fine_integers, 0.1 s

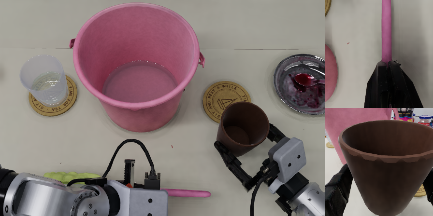R 314 -185 95, 76 65 -9, 65 -76 -2, 73. L 218 -28 57, 32 -52 -79, -93 0 -38, 2. Camera 82 -59 693, 42 2 -91, 4 -100 0
31425,-18510,9470,-19035,-6809,-17245,7252,21844,-2808,5726,19145,-21364,9666,217

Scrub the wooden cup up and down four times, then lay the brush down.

31425,-18510,9470,-19035,-6809,-17245,3222,22532,-2697,4589,19373,-21715,9574,0
